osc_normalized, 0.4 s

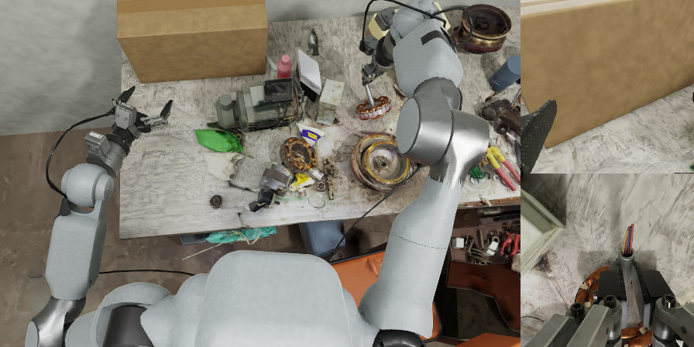R 668 -250 96, 8 5 -100, 57 -82 0, 12. L 538 319 182, 92 -28 -26, -29 -96 0, 100. Camera 57 22 1093, 30 1 -95, 8 -100 2

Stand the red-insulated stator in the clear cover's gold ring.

[-0.174, -0.104, 0.033, -0.056, 0.063, -0.008, 0.90, 0.000, 0.000, 0.000, 0.000, 0.000, 0.000, -1.00]
